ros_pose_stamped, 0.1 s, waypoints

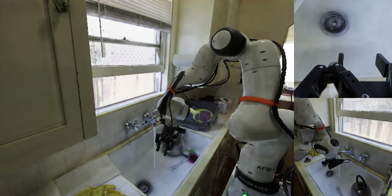R 432 9 59, 0 45 -89, -100 6 3, 58. Camera 0 616 614, 65 -71 -28, -73 -68 1
pose: {position: {x: 0.4318, y: 0.0086, z: 0.0590}, orientation: {x: -0.663, y: 0.711, z: 0.169, w: 0.161}}
gripper: {position: 0.0580}

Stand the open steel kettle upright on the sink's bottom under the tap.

pose: {position: {x: 0.4865, y: -0.1057, z: 0.0572}, orientation: {x: -0.655, y: 0.727, z: 0.107, w: 0.176}}
gripper: {position: 0.0573}
